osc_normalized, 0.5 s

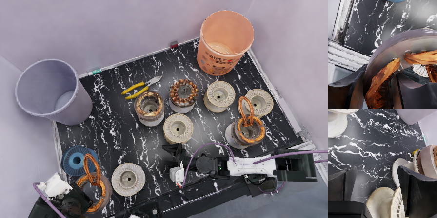R 202 108 131, 45 87 -22, 74 -21 64, 64. L 147 444 225, 39 17 -90, 40 -92 0, 35. Camera 122 145 1045, 29 -11 -95, -33 -94 0

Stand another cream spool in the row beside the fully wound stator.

[0.172, -0.210, 0.053, -0.003, 0.485, -0.256, -0.63, 0.000, 0.000, 0.000, 0.000, 0.000, 0.000, 1.00]
